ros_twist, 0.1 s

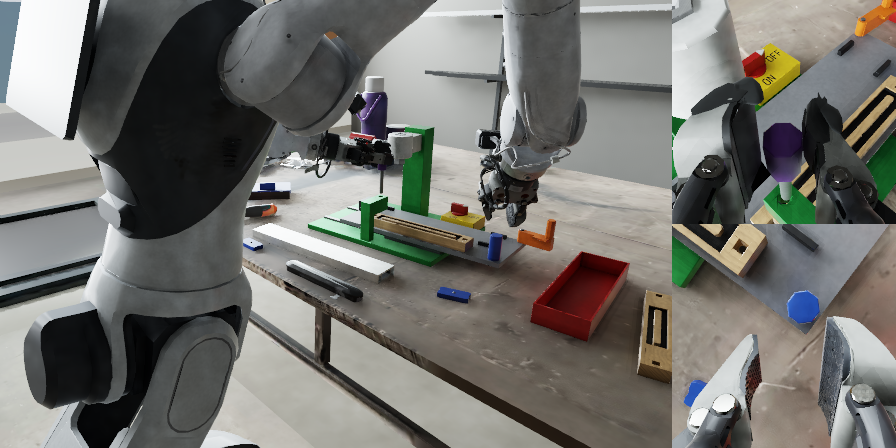R 436 -289 133, 43 43 -80, 70 -71 -1, 31. L 440 -10 193, 77 -61 -20, -62 -78 0, 19. Camera -370 -711 445, 64 68 -36, 73 -68 0

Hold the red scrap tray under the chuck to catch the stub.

right_twist: {linear: {x: -0.007, y: -0.191, z: -0.013}, angular: {x: -0.05, y: 0.00, z: -1.03}}
right_gripper: {position: 0.030}
left_twist: {linear: {x: 0.001, y: -0.004, z: 0.001}, angular: {x: 0.00, y: 0.00, z: 0.00}}
left_gripper: {position: 0.014}
